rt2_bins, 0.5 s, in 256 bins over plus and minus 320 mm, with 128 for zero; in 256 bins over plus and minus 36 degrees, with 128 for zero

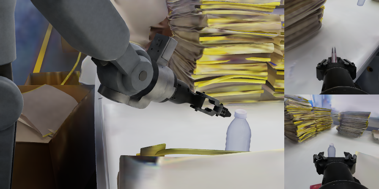R 443 -421 228, 85 18 -50, 21 -98 0, 89. L 517 214 12, 29 -50 -82, -87 -50 0, 22. Camera -80 -1118 603, 41 83 -37, 90 -44 0

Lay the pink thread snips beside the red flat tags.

0 128 128 128 128 128 128 31 122 115 148 125 132 133 255
